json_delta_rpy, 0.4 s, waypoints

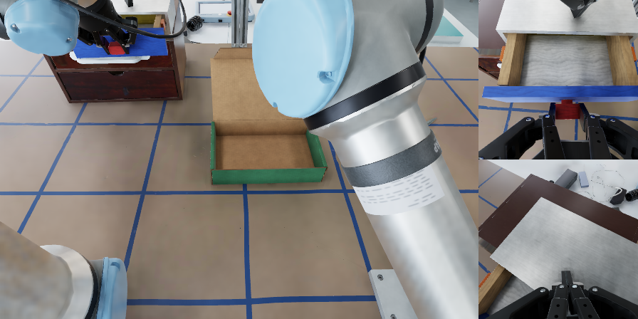R 694 284 284, 39 28 -88, 58 -82 0, 0. L 545 289 238, 51 3 -86, 7 -100 0, 36. Camera -78 32 577, 65 -3 -76, -2 -100 2

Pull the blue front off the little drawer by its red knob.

{"left": {"position": {"x": -5.3, "y": -0.3, "z": 1.0}, "rotation": {"roll": 0.1, "pitch": 0.0, "yaw": -0.3}, "grip": 0.00}}
